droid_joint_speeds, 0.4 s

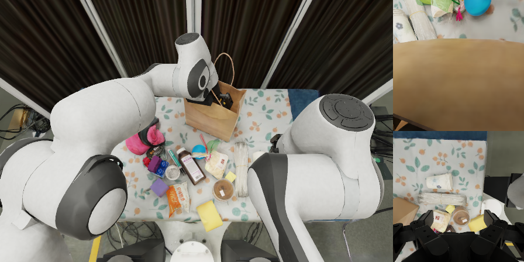R joints 0 -40 1 -155 0 113 44, 324 -246 294, -3 -2 -100, -100 -4 3, 85. L joints -10 37 -19 -91 -12 126 141, 602 -104 141, -15 -31 -94, 38 86 -35, 80. Camera 195 -40 882, 39 2 -92, 1 -100 -2

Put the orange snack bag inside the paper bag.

[0.00, 0.00, 0.00, 0.00, 0.00, 0.00, 0.00, 0.00, -0.31, -0.07, 0.27, 0.00, 0.48, -0.02, -0.37, 0.06]
